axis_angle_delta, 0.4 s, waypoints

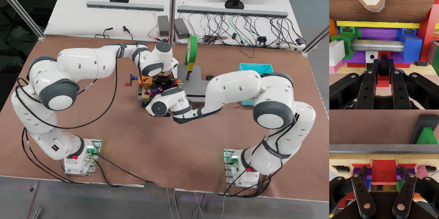R 352 26 169, 62 2 -78, -4 100 0, 64. L 401 17 205, 2 -1 -100, 6 -100 1, 18. Camera -163 -22 1113, 41 2 -91, 7 -100 1

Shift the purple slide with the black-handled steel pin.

right position: 0.0 0.0 0.0; gripper: 6.4
left position: -0.1 -0.1 -0.6; rotation: 0.36 0.15 -0.92 0.2; gripper: 0.3
